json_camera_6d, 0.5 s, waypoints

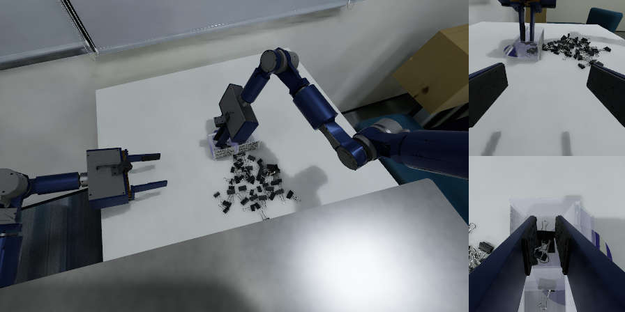R -50 -50 737, -44 57 69, -28 -82 50, 18. L -218 40 644, 87 -11 48, 36 80 -49, 86. Base. Head -14 58. Camera 655, 0 -52 -85
{"right": {"position": [-0.050, -0.050, 0.737], "rotation": [-0.851, -0.029, -0.524, -0.278, -0.821, 0.498], "gripper": 0.018}, "left": {"position": [-0.218, 0.040, 0.644], "rotation": [0.328, -0.596, -0.734, 0.361, 0.796, -0.485], "gripper": 0.086}, "base": [0.000, 0.000, 0.000], "head": [-0.245, 1.012]}

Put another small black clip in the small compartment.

{"right": {"position": [-0.050, -0.047, 0.742], "rotation": [-0.852, -0.029, -0.523, -0.278, -0.821, 0.499], "gripper": 0.033}, "left": {"position": [-0.218, 0.040, 0.644], "rotation": [0.328, -0.597, -0.733, 0.362, 0.796, -0.486], "gripper": 0.086}, "base": [0.000, 0.000, 0.000], "head": [-0.244, 1.010]}
